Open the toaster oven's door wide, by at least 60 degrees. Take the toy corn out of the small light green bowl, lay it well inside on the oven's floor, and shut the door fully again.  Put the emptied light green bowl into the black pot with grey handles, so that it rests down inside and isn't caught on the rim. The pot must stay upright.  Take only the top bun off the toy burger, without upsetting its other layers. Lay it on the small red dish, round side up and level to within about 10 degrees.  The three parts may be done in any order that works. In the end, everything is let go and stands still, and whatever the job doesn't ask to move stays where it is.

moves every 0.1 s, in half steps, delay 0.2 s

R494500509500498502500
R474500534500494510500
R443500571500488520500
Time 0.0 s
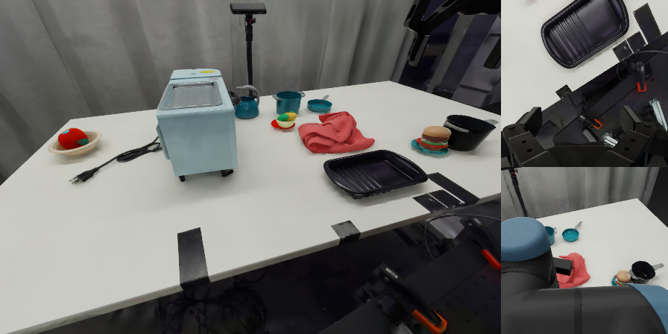C536 R570516331498600499595501470085

R403504614501480533500
R364508659500472547500
R327518696502466557500
R354518661502472549500
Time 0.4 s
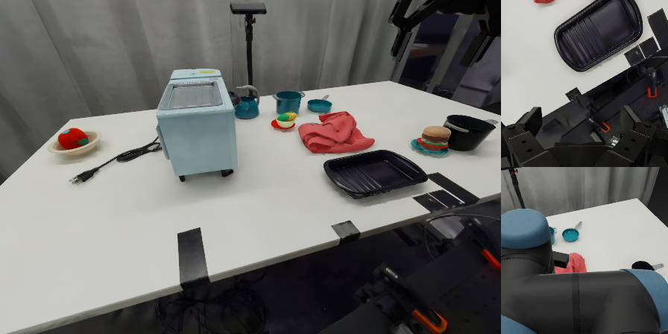C536 R565516338491600499596508474085

R333528676501470555500
R313542689503466561500
R346538651502472549500
R324552664503470554500
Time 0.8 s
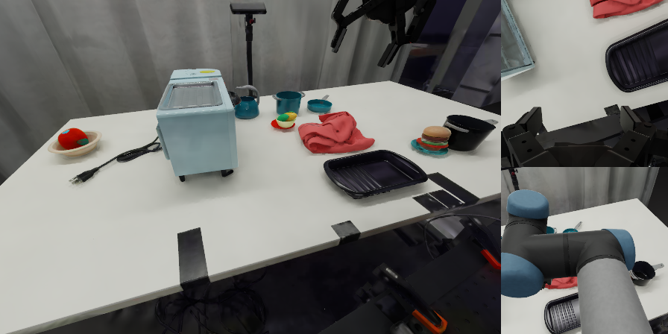C536 R546518360470595497595529486085

R310566667504468558500
R348556630504476548500
R336568633505474552500
R338576622505474552500
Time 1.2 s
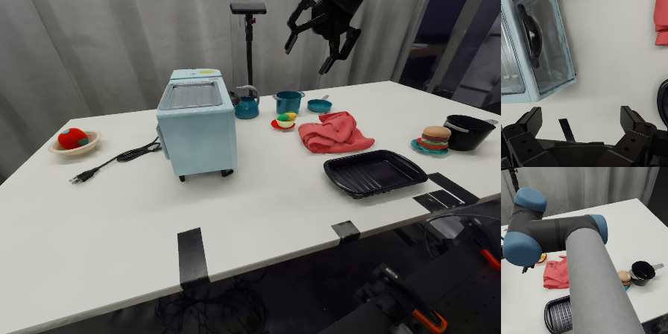C536 R525523380450586493586550498085

R338582616505474552500
R353580598504478548500
R387566573503482536500
R424546545501488524500
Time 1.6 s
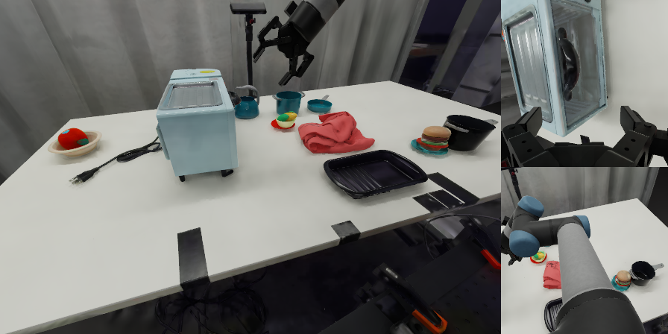C536 R506531395433574489573567507085

R454530524501492514500
R476518511500496508500
R487510505
R494506501
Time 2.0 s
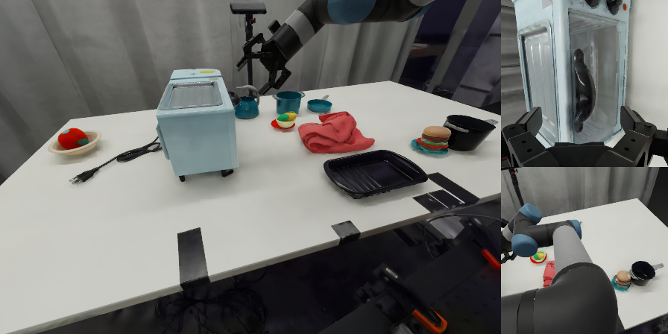C536 R495537402426565485564576512085

R496504499
R498504498
hold
hold
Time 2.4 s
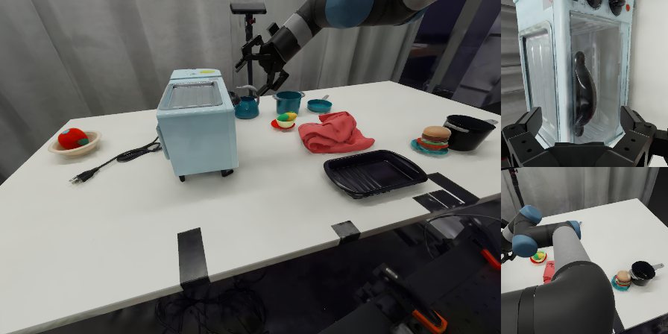C536 R494538403425564485563577512085

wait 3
R495510497501500496460
R491522496502500491460
R487532495503498487460
R482540494503498483490
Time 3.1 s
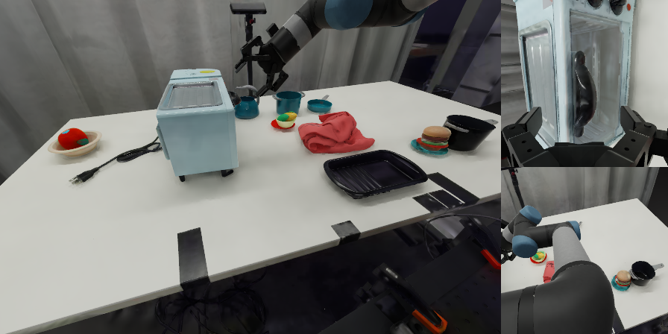C536 R494539403425564485563577513085

R482538494503498483463
R481536496501500487477
R479530496500500492489
R481524498501502496489
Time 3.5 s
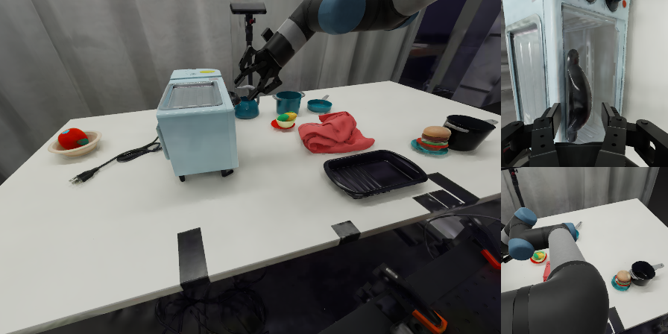C536 R492543402429569485567573515045

R483520497
R492516500
R498512500498502500500
R507510503497500505500
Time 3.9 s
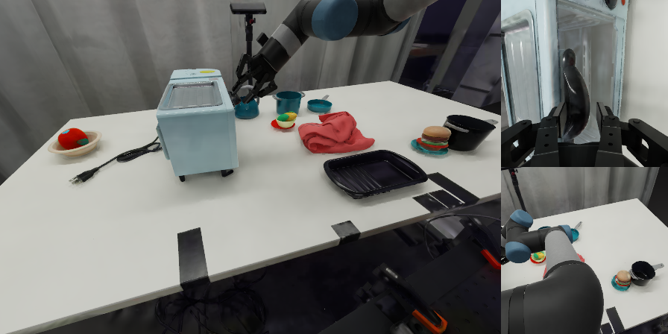C536 R489546401431570485569571515034

R515510503496500511500
R524512505494500520500
R532514508493500526500
R532512508493502524500
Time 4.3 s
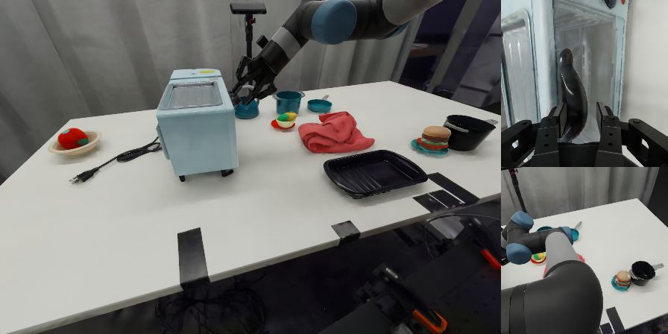C536 R490547401429569485567572515034

R534516507493502526500
R539516508493502526500
R537518509493502524500
R539520508495500524500
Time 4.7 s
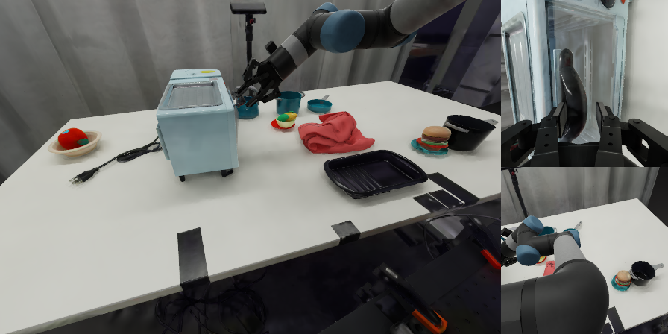C536 R493549402422561483560579513034

R541522510495500524500
R534518507496500519500
R517510503497500513516
R502502498497502507516
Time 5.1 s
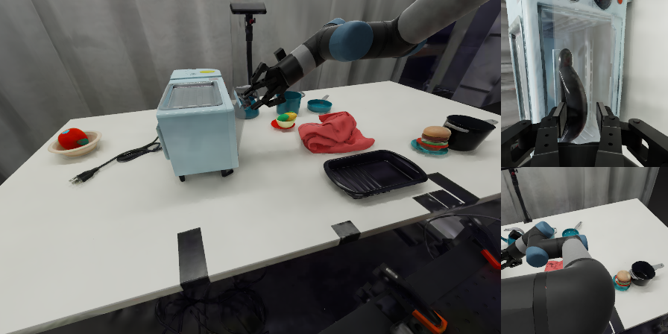C536 R497551403417553482551585511034

R491502498500502498534
R489504496500502490534
R483512495502500479538
R479520496504500471535
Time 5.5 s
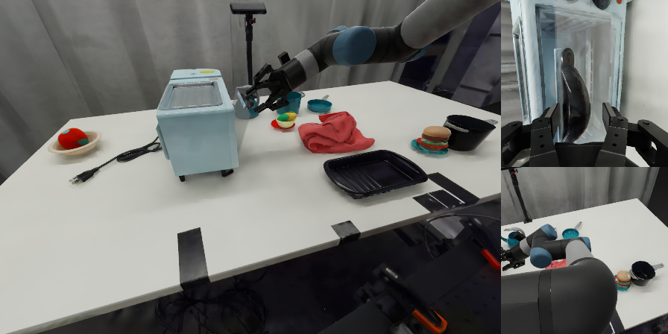C536 R498552403415549482548587511049

R489526498506500470522
R502528502506502472516
R513532505505502476500
R518526506504502481500
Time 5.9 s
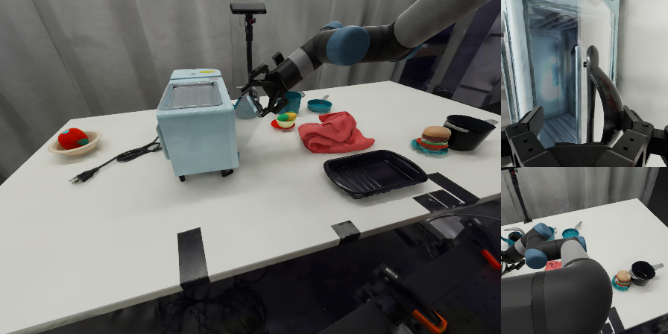C536 R496555402421559483558581512085

R520528506503502487500
R522532506502500491500
R524536505
R526540505
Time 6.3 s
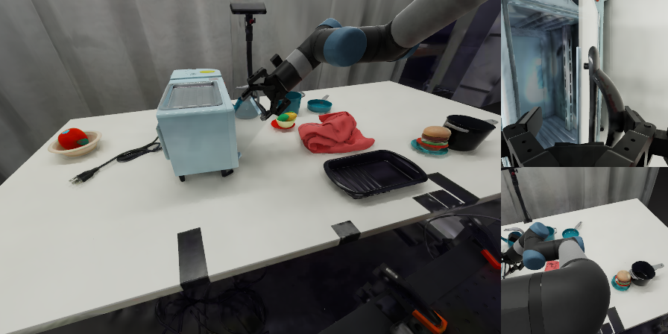C536 R498558403425564484563577514085

R526544507
R526540507
R524542507
R522544506
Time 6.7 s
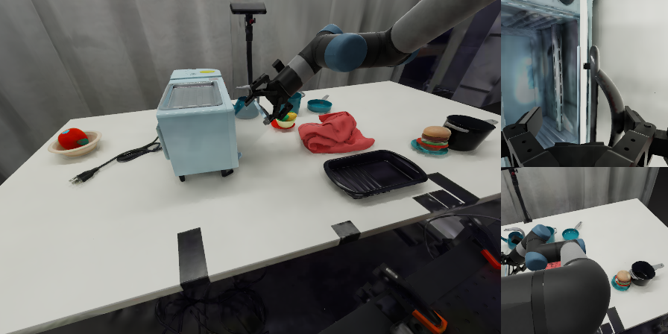C536 R500563403426565484564576514085

R520546506
R517548505
R517550505
R517550505
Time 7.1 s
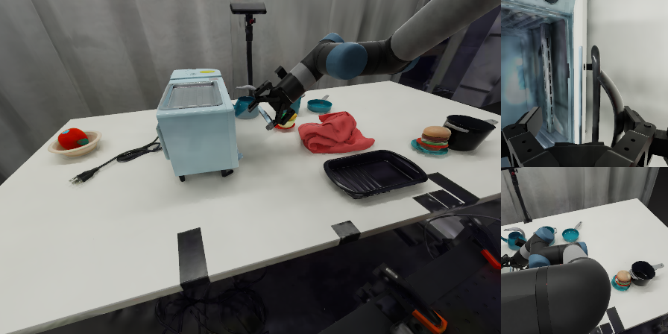C536 R502568404426565484564576514085

R513538503
R515538505
R515538505
R515540505
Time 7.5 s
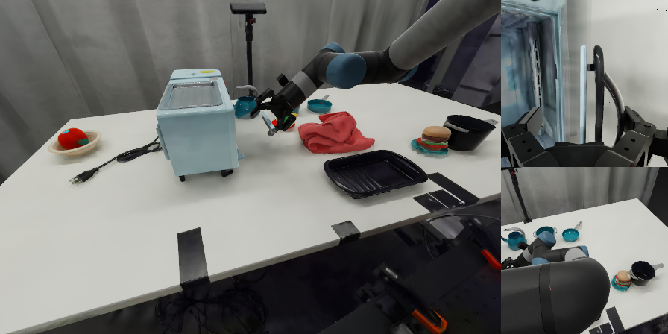C536 R504573404426565484564576514085

R517538505
R520536506
R528520506
R535506509
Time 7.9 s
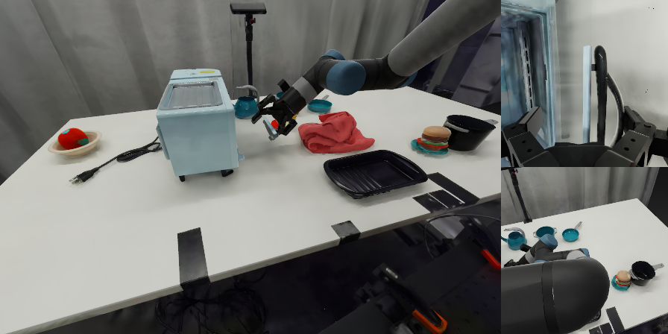C536 R505578404426565484564576514085

R541494510
R564460515
R586426519
R603392523
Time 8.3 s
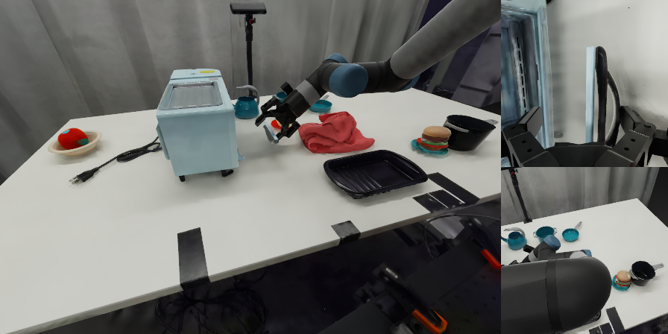C536 R508579405426565484564576514085

R612366526
R588388520
R588378520
R588370520
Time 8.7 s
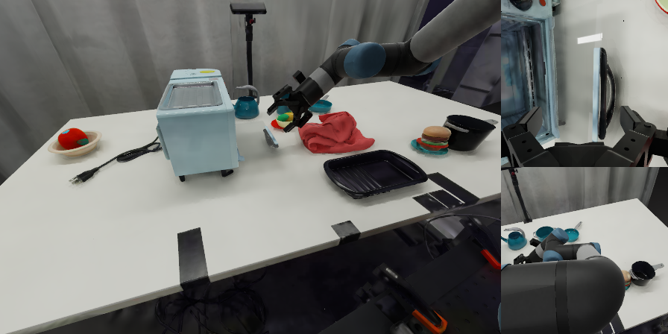C536 R519569407426565484564576514085

R569394516
R550420512
R530450508
R517470505
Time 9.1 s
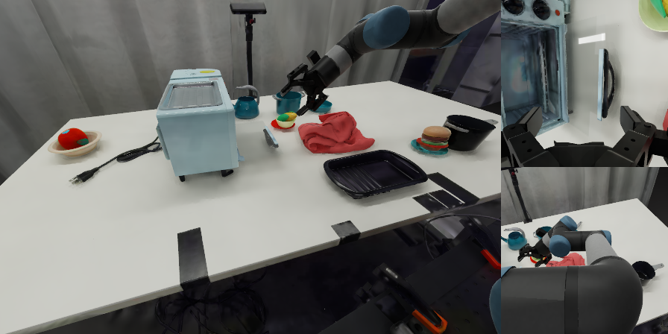C536 R528556409426565484564576513085

R509484504
R504494501
hold
R496508499
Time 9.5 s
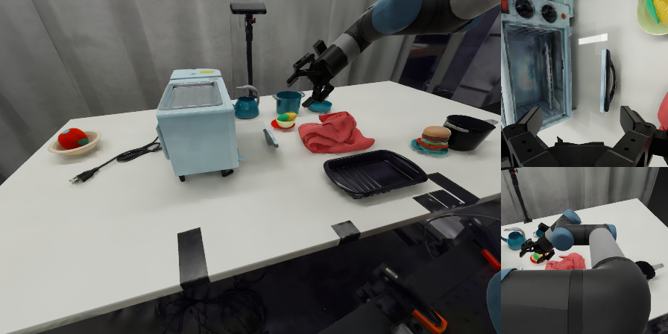C536 R532551410426566484564576514085

R496510499
R496510499
R496508499
R495508497
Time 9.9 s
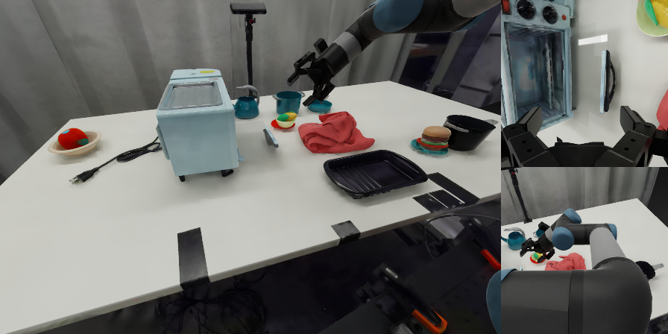C536 R532550410426566485564575514085

R496506499
R498506498
hold
hold
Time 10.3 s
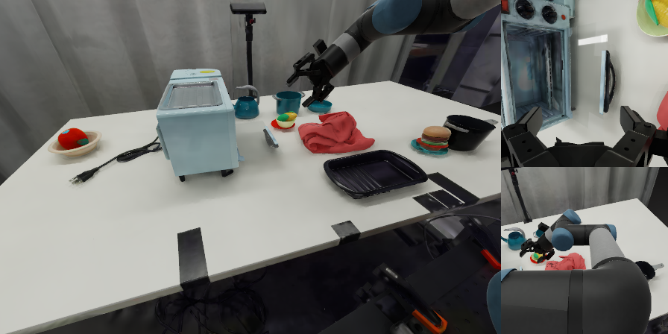C536 R532551410426566484564575514085

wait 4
R503502504504500499500
R505512513516494497500
R510530527531486491500
R515546544550478485500
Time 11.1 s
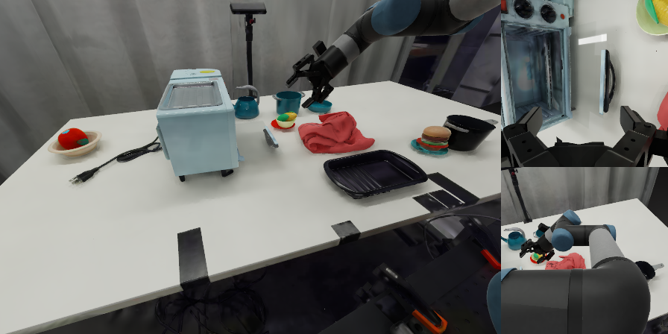C536 R531551410426566484564575514085

R521562561567470478500
R526572576582462473500
R531574590593458466500
R533568597598456463500
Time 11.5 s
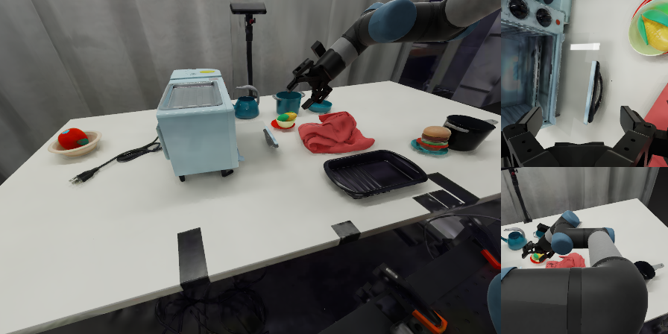C536 R533556414431571491566568531085

R535558599600456459500
R532546595594460460500
R530532586586464460500
R525520570570470465500
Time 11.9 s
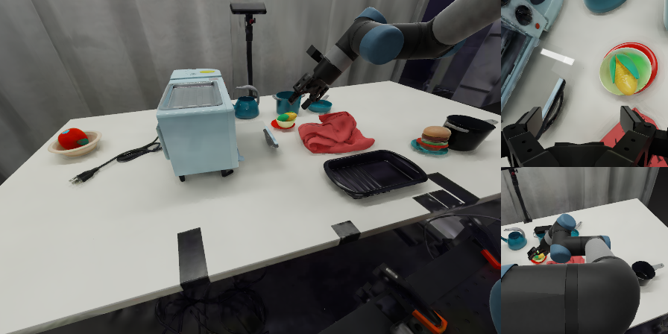C536 R537565426442581510565539565085

R519512553553478472500
R513506534535486482500
R508504519520492490500
R504502509511496494500
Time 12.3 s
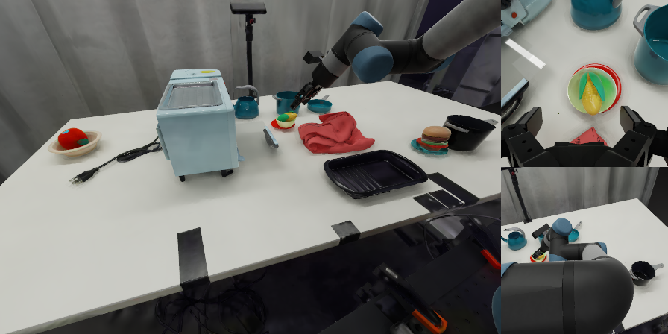C536 R540568434451582528560508580085

R503502504505498497500
hold
hold
hold
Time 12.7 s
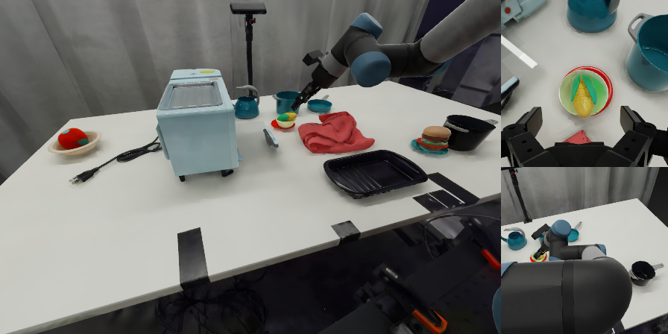C536 R540568436453582532558501581085

hold
hold
hold
hold
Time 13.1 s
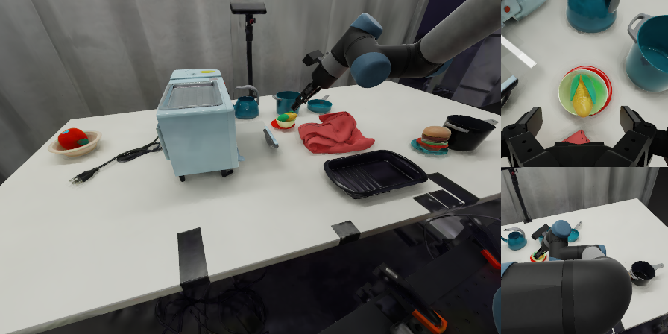C536 R541568436453582533558500582085

R495510505500498500470
R488518511500498500470
R485528515500496500470
R479532519
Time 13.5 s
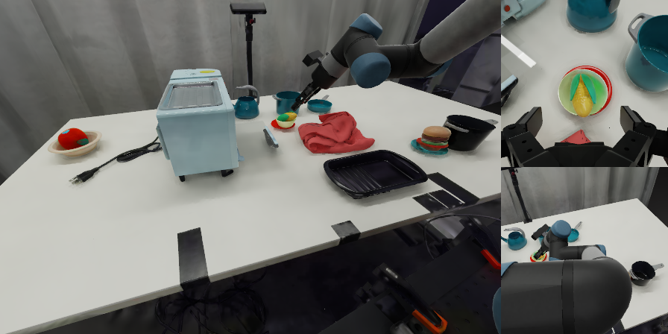C536 R541569436453582533558500582084

R479532519500496500484
R477534519
R477534519
R483528516
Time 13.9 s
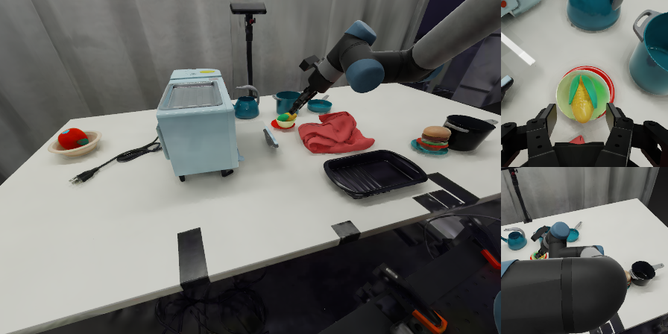C536 R538573438453582532556500583055

R484522513
R486518513
R490514510
R491510508
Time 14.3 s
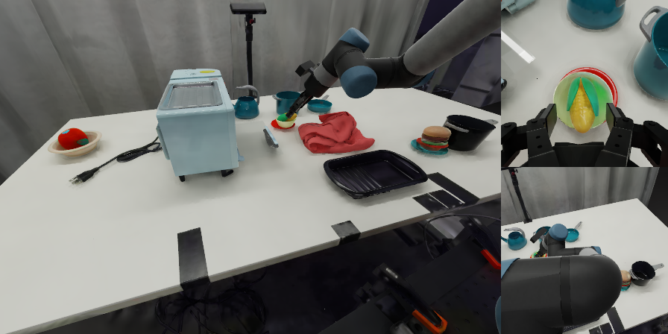C536 R536576439453582531555500583055

R495504507500500502460
R497502505500500502460
R499498504500500500460
R499498504
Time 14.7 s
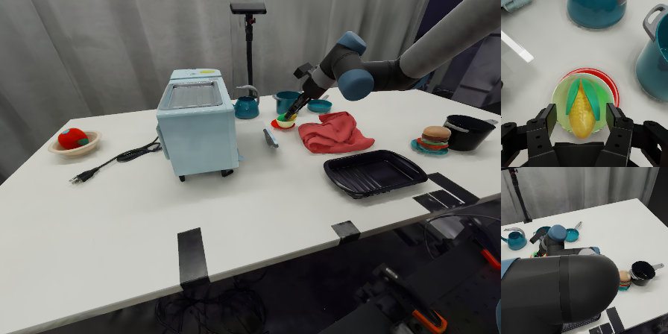C536 R535578440452582531555500583054

R501496504500502500460
R500498502500502500472
R500498500500502500474
R500500500500500500474
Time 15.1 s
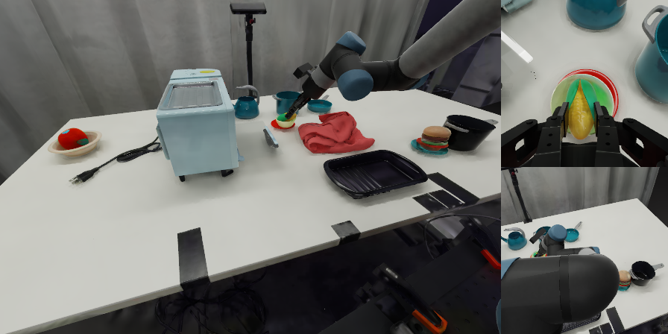C536 R535578441452582531555500583026

R500500500500500500474
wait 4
R500488500
R500476500
R500448500
R500420500
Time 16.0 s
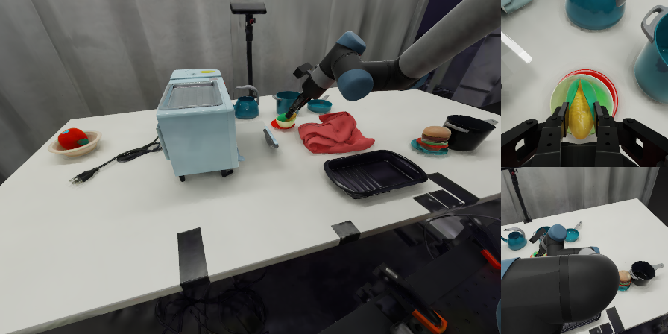C536 R535578441452582531556500583026

R479402478504486507490
R458390454505474513490
R437386432506460519490
R425384418505452523490
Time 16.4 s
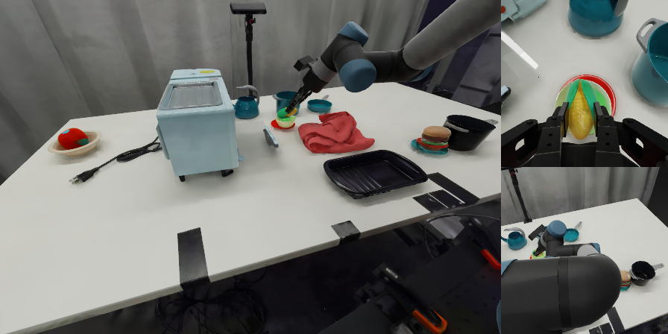C536 R534571440451582531554501584026

R418386409505448525490
R414386404506444527490
R433412424505458522490
R454436446505470515490
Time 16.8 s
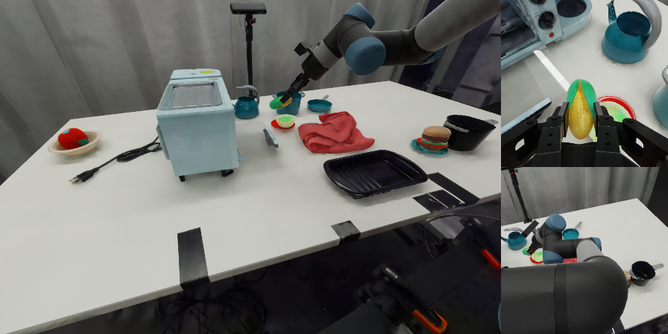C536 R526558431440577522538503592026

R473460469504484509490
R486476482503492505490
R494486491
R497490495
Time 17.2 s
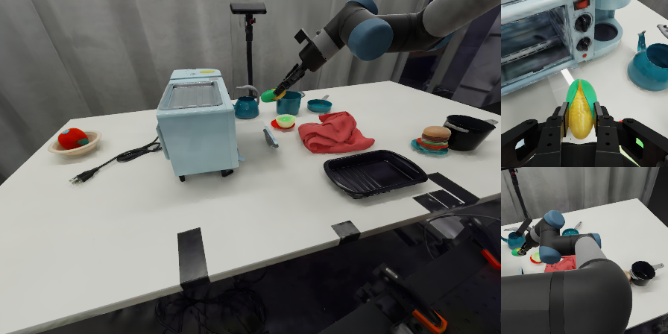C536 R520550424432572514524504597026

R497494496
R500496498
hold
hold
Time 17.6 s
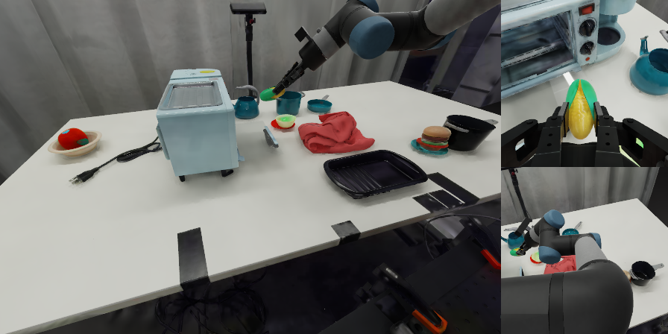C536 R519549423431571514523504597026

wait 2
R487508488500494502490
R454522457499478506490
R410538411501456516490
R372552366503438526490
R351560335505428534490
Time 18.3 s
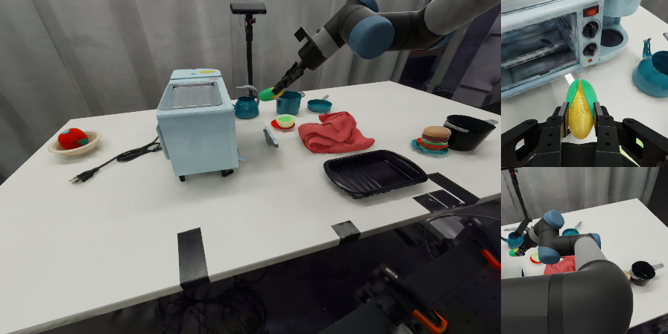C536 R517549421430570512520504598026

R352556331506430538490
R380546358505444532490
R417532399503462524490
R452522438501478514490
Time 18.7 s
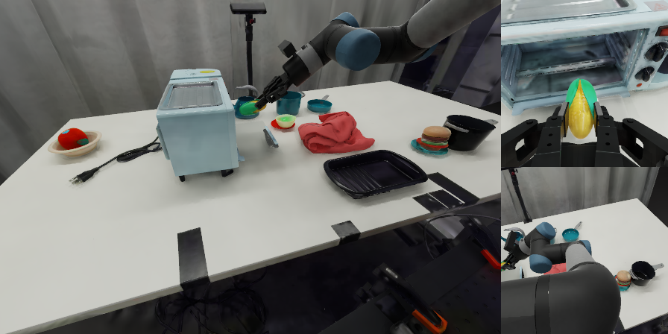C536 R501555404421561493492502600026

R475516467500488508490
R488512484499494504490
R494510493
R497508496
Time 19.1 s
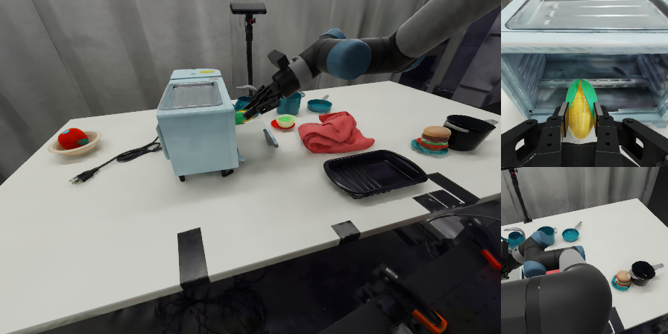C536 R493557395418555484480499598026

R500508498
R500506500
hold
hold
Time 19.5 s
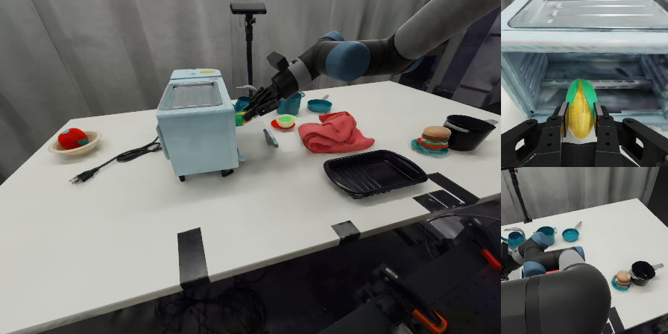C536 R493558394418554483479500598026

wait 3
R489500498500502502490
R479504496499502504490
R466508495498500509490
R459512490496500511490
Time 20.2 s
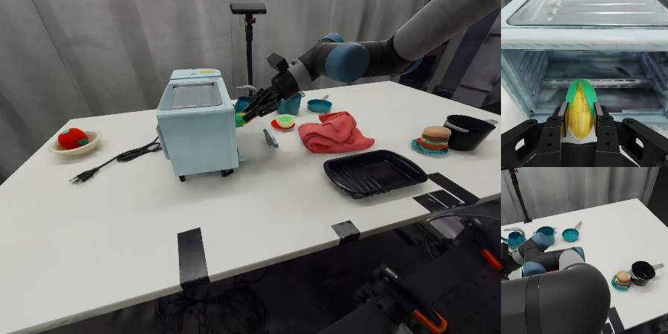C536 R493558394418554482479500598026

R461514492496500511490
R459514490496500511490
R459514490498500511490
R457514491496500511490
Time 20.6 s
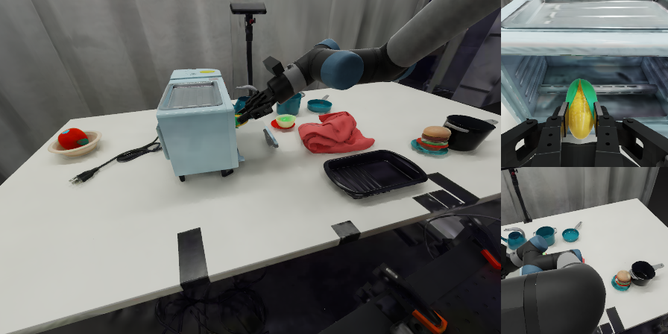C536 R488559393416551482479500598026

R455516489497500513490
R461514490496500511490
R459514490496500511490
R459512490498500511490
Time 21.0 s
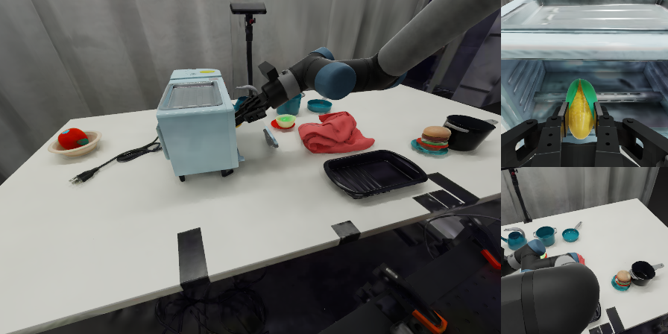C536 R483561392413547481479500598026

R455512491498500511490
R453512489497500513490
R453512489497500513490
R453512489497500513490
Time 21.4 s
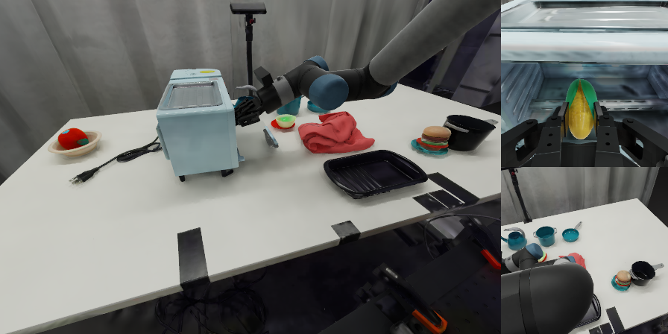C536 R479563391411542481479500598026

R453512489497502513490
R453512489497502513490
R453512489498500511490
R453512489498500509490
